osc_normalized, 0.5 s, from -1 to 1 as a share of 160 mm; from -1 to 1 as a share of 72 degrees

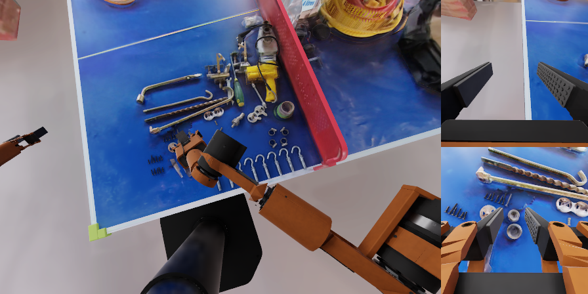R 403 -69 52, 54 19 -82, 34 -94 0, 37. L 534 384 147, 71 0 -71, 2 -100 2, 72. Base. Camera 194 -172 651, 23 -1 -97, -28 -96 -5

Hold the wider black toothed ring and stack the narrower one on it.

[0.021, -0.008, -0.160, 0.006, 0.000, -0.008, -0.07, 0.000, 0.000, 0.000, 0.000, 0.000, 0.000, -0.99, 0.000, 0.000, 0.000]
